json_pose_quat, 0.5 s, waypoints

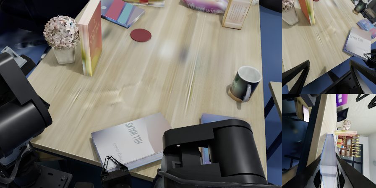R 80 56 41, 80 54 -27, 22 16 96, 29. L 150 288 141, 55 -46 -70, -42 -88 24, 98. Camera -230 -61 696, 66 12 -75, 26 -96 8
{"right": {"position": [0.080, 0.056, 0.041], "rotation": [0.285, 0.370, 0.708, 0.530], "gripper": 0.029}, "left": {"position": [0.150, 0.288, 0.141], "rotation": [0.193, 0.908, -0.158, 0.335], "gripper": 0.098}}

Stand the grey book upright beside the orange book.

{"right": {"position": [0.083, 0.051, 0.057], "rotation": [0.276, 0.371, 0.714, 0.526], "gripper": 0.000}, "left": {"rotation": [0.193, 0.909, -0.158, 0.334]}}
